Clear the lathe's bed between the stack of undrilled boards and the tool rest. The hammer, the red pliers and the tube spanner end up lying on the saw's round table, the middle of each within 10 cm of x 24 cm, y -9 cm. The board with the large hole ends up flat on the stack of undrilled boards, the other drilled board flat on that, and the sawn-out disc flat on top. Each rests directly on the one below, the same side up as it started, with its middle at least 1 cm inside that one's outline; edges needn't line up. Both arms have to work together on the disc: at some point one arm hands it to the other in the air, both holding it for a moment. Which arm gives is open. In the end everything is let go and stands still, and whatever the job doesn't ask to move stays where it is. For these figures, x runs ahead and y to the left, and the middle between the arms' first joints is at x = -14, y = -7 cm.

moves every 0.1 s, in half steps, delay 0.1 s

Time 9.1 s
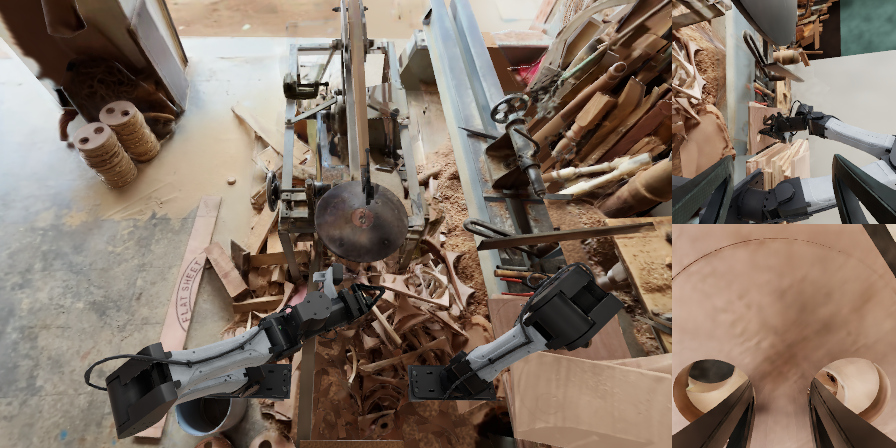C561 R639760311516598488438500421040 L524698318585528544531405501072

R493388513
R497410512
R499442510
R498470504
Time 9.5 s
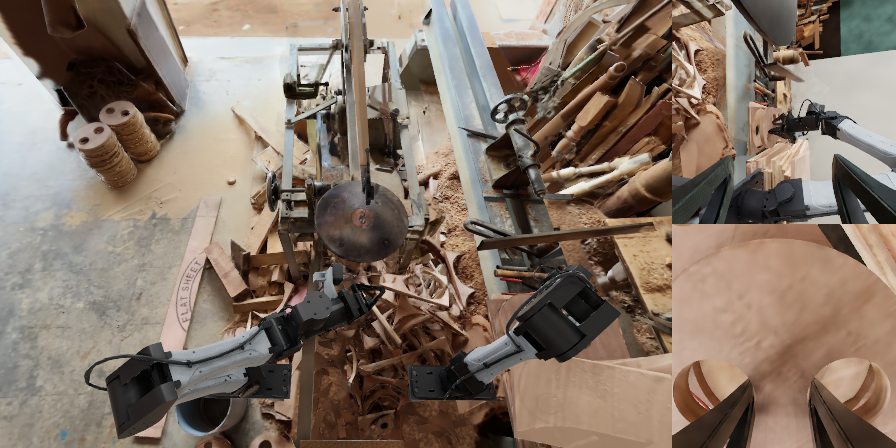C561 R639749312516598488438501422040 L524698318585528544531405501072

R500480502
R505480507
R509480511
R511480511
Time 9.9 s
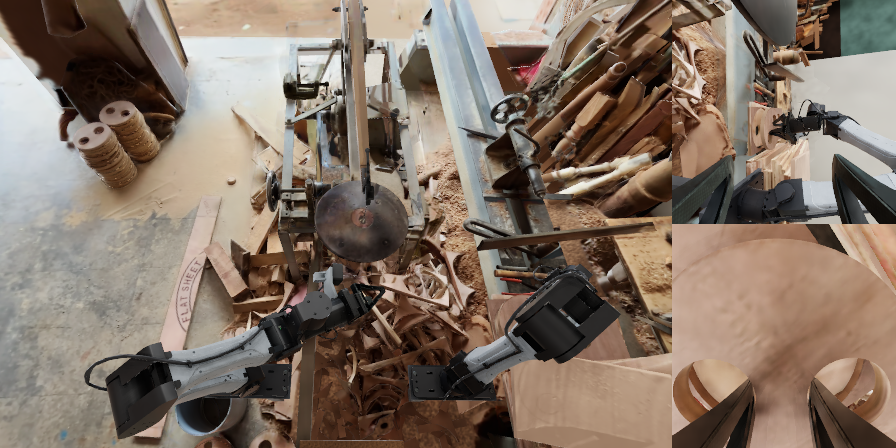C561 R637748311514598486438498422040 L524698318585528544531405501072

R511482509
R508486505
R504492500
hold
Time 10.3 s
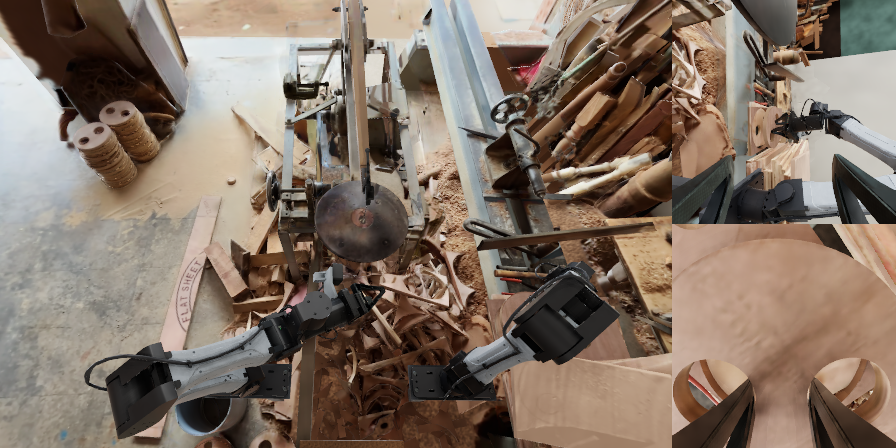C561 R638746313515598488438500422040 L524698318585528544531405501072

hold
hold
R485478509 L510504497500500496495
R468456517 L521506494501500492495
R455438524 L529508491499500488500
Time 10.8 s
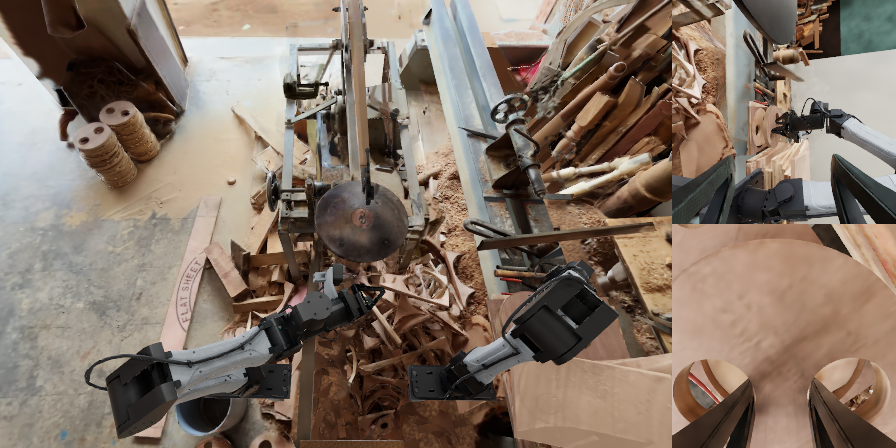C561 R637744314516598488438500422040 L525698317586528544530405500068

R450430521 L533504495500498484500
R442434514496502502490 L532494501500496480500
R439442506493502505490 L530486503502494478500
R434446502493496505490 L530484503502494476500
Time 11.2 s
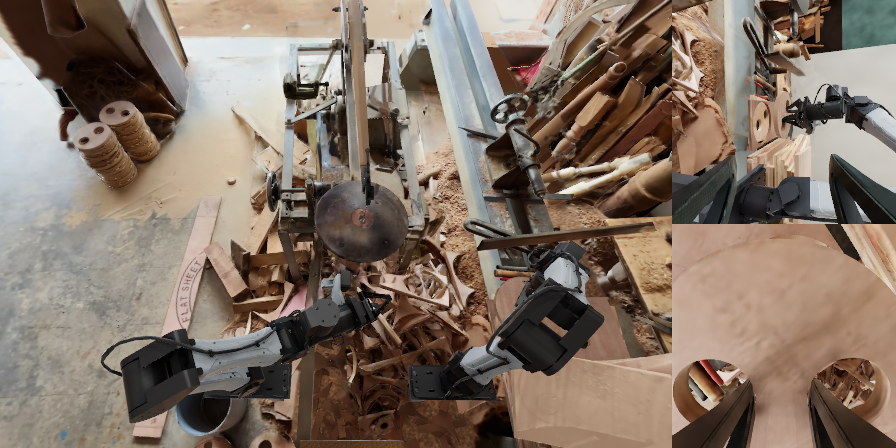C561 R629733320518598491440504420040 L529703315587526542529404501067

R430448499493492505490 L530484501501494474500
R440460498494492503490 L526484503500494478500
R436462498494486503490 L526482501500496476500
R434466498494480503490 L528482501500496476500
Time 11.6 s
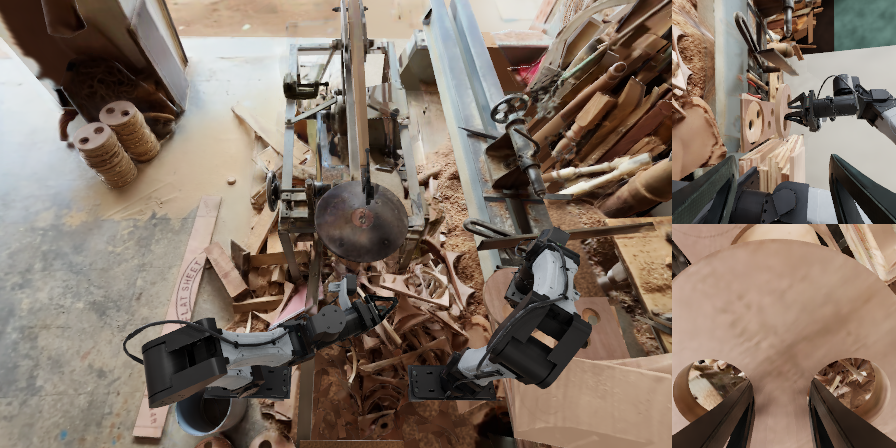C561 R619724322518598492446503416040 L533704314588521543523403501067

R448476495494484503490 L522484500500496480500
R446476495494482501490 L524488500500496480495
R442476496494478501490 L526484499500496476495
R432474497494470501490 L532492497500496476500
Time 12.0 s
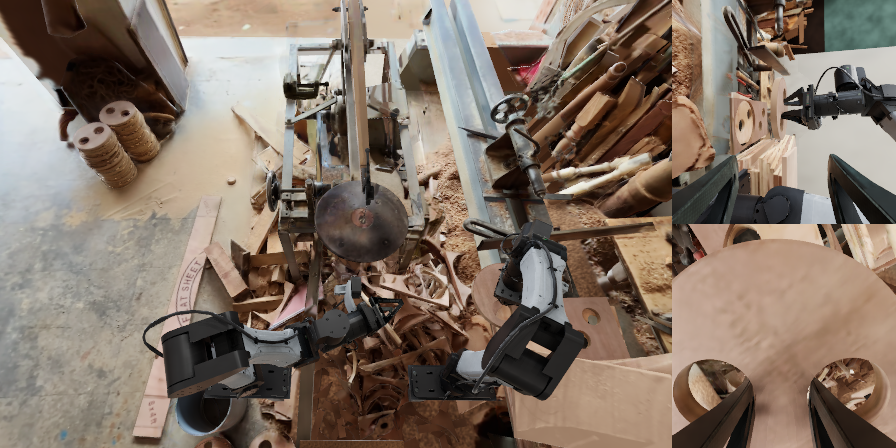C561 R610719324519598493456502410040 L537704313589515543517401500064

R430474497496466502490 L534490497498496476500
R434476494494468501490 L534480499501496472500
R434480494494468501490 L538472500501496468500
R436482494494468501490 L530466503501496472500
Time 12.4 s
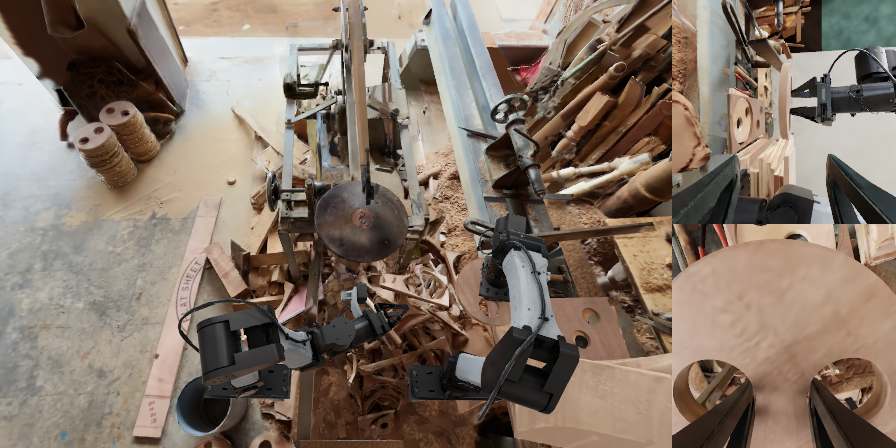C561 R598714325520598498474503404040 L541709311590512543513401501063

R440480496494468499490 L520464504500496476500
R442478496496470500490 L511462507500496480500
R442478498496470500490 L509470507499496486500
R464488495496482500490 L510480505499498490500
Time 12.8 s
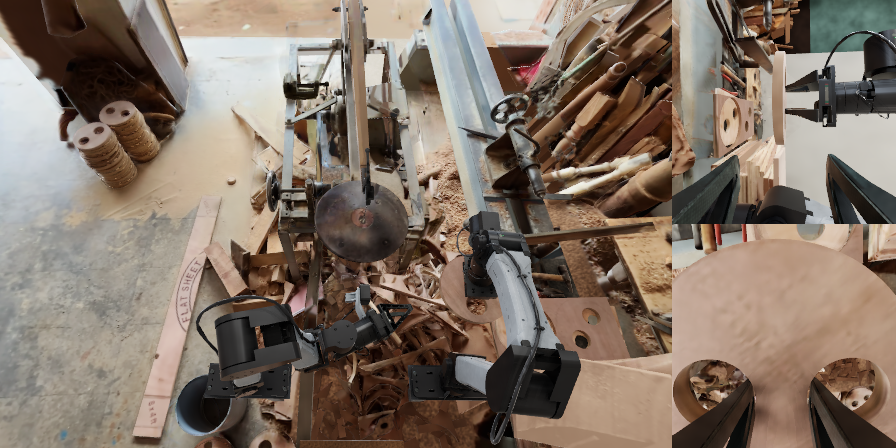C561 R587711326520598501494503400040 L543707311590505544506400500063

R468490495494484499490 L510484505499498492500
R470492495494486499490 L508486503499500492500
R466488499496484500490 L506494503
R478494498496488500490
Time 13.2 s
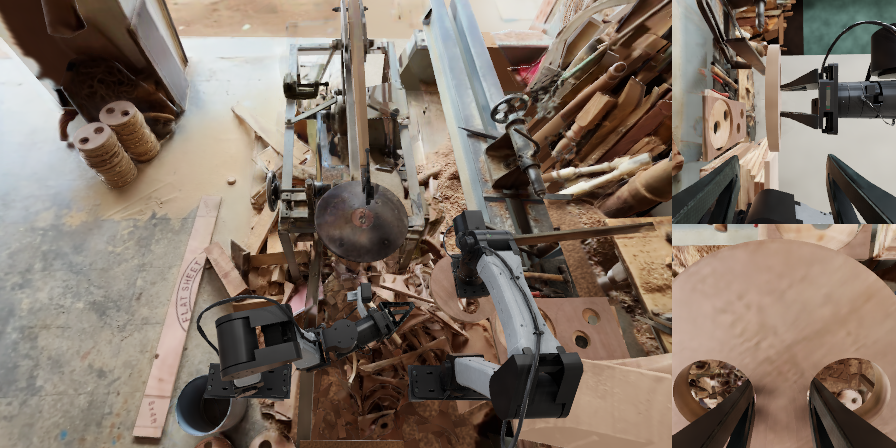C561 R580709326519598503505502400039 L544704312590502544502400500063

R484496496496492500490
R486496497496492500490
R482496498496490500490
R482494500496492500490
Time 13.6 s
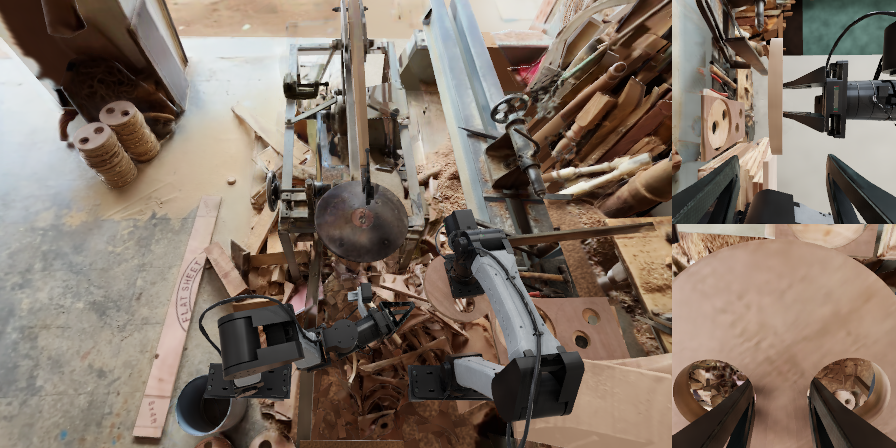C561 R577707326519598504511502401039 L544704312590501544501400501063

R484496498496492498490
R484498498496492498490
R488500499496494498490
R494500499496496498490
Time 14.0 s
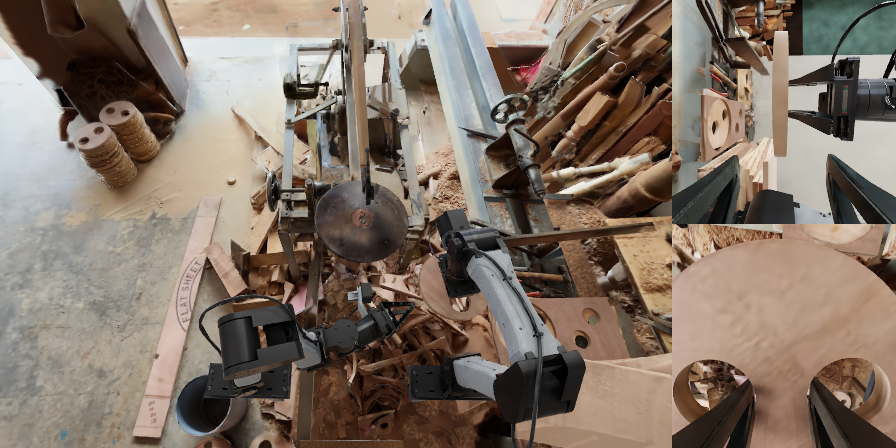C561 R573706326519598506516503401039 L544704312590501544501400501063

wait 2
R504504498
R504504500
R502504500
R502504500
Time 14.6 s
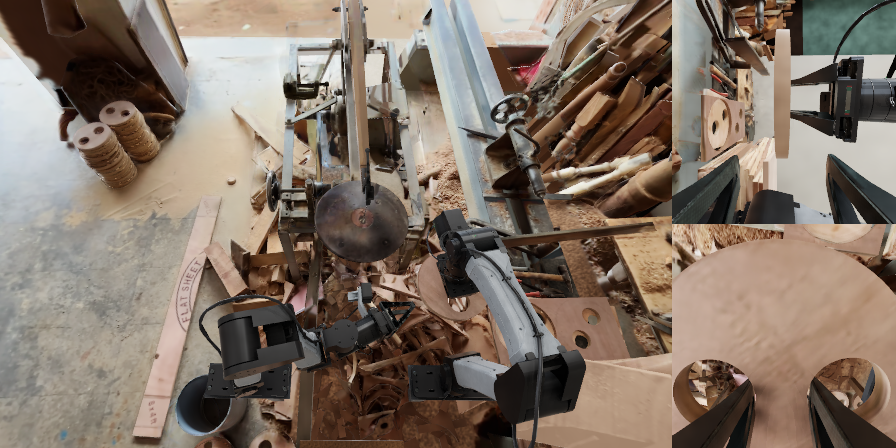C561 R573706326519598505517502402039 L544704312590501544501400501063

hold
hold
hold
L525502512
L546502523
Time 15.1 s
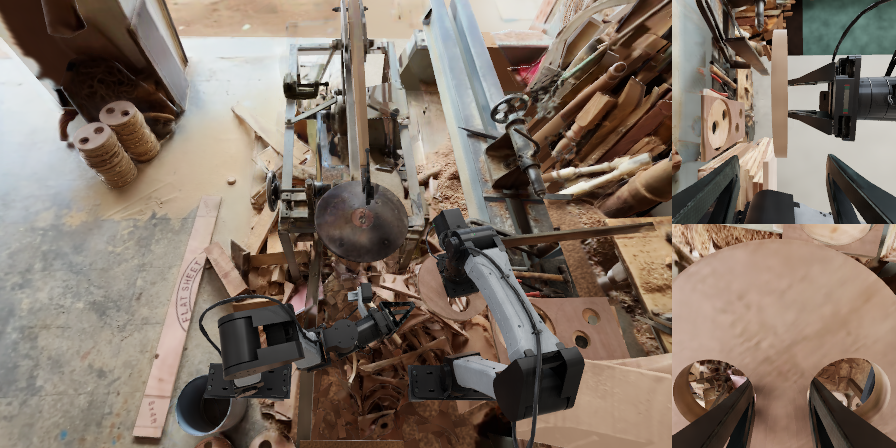C561 R573706326520598504517501402039 L545704312590501544501400501063

L558502526
L536506520
L525512516499500506500
L523518516497500508500
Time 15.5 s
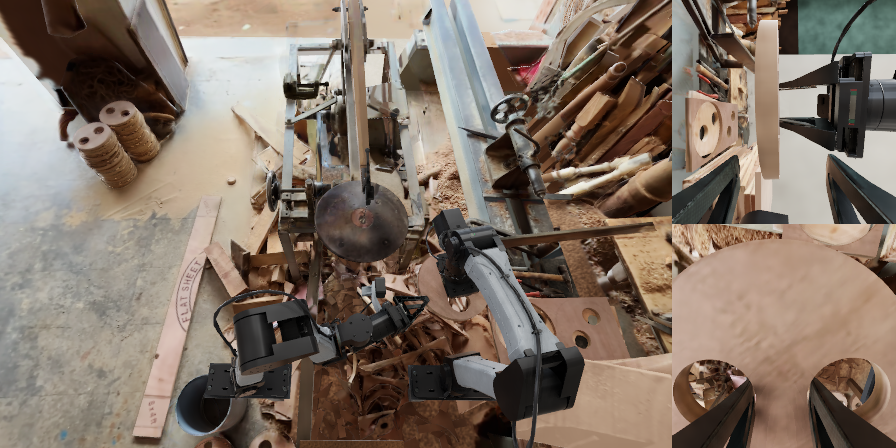C561 R573706326520598504517501402039 L553703315590499544498400500063

L526516519497500508500
L525516516499500506500
L517516514499500506500
L515518512497500506500
